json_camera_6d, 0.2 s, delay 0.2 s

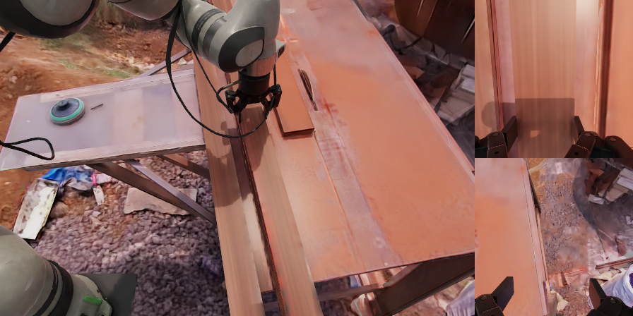R 674 -192 551, 0 13 99, 100 4 -1, 88. L 40 -112 908, 1 58 82, 99 -14 9, 67. Camera 726, 0 -58 -82
{"right": {"position": [0.674, -0.192, 0.551], "rotation": [0.042, -0.990, 0.133, 0.999, 0.042, -0.008], "gripper": 0.088}, "left": {"position": [0.040, -0.112, 0.908], "rotation": [-0.164, -0.806, 0.569, 0.986, -0.137, 0.090], "gripper": 0.067}}

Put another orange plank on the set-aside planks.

{"right": {"position": [0.674, -0.192, 0.551], "rotation": [0.042, -0.990, 0.133, 0.999, 0.042, -0.008], "gripper": 0.088}, "left": {"position": [-0.005, -0.105, 0.901], "rotation": [-0.164, -0.806, 0.569, 0.986, -0.138, 0.089], "gripper": 0.027}}
